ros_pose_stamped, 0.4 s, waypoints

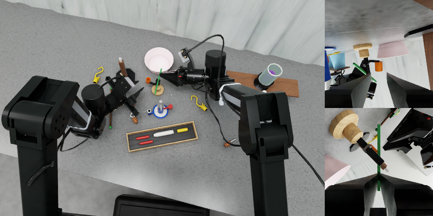R 508 40 96, 6 98 -18, -69 17 70, 4. L 468 124 69, 73 -63 -27, 68 72 16, 29. Camera 133 12 743, 36 2 -93, 11 -99 2
right_pose: {position: {x: 0.5081, y: 0.0404, z: 0.0962}, orientation: {x: -0.270, y: 0.721, z: 0.583, w: 0.261}}
right_gripper: {position: 0.0036}
left_pose: {position: {x: 0.4682, y: 0.1242, z: 0.0688}, orientation: {x: 0.340, y: 0.721, z: -0.163, w: 0.581}}
left_gripper: {position: 0.0292}

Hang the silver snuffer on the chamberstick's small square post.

right_pose: {position: {x: 0.5082, y: 0.0404, z: 0.0963}, orientation: {x: -0.270, y: 0.721, z: 0.583, w: 0.260}}
right_gripper: {position: 0.0186}
left_pose: {position: {x: 0.4682, y: 0.1242, z: 0.0688}, orientation: {x: 0.340, y: 0.721, z: -0.163, w: 0.582}}
left_gripper: {position: 0.0305}
